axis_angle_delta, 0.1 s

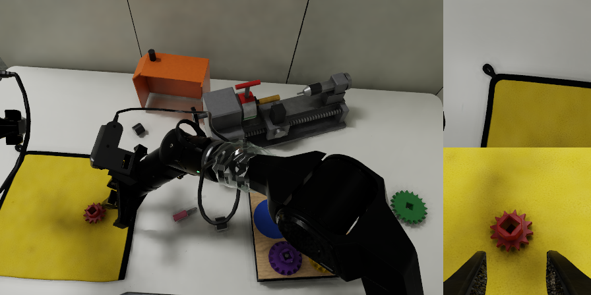R 247 177 93, -6 71 -70, 100 -1 -10, 37. L 310 365 224, 60 15 -79, 14 -99 -9, 99. Camera 6 -54 708, 51 3 -86, 6 -100 0

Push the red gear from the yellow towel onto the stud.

right position: -0.4 1.5 -1.2; rotation: 0.02 -0.84 0.55 6.9; gripper: 3.8
left position: -1.3 0.9 0.5; rotation: -0.53 0.28 0.80 6.8; gripper: 10.0
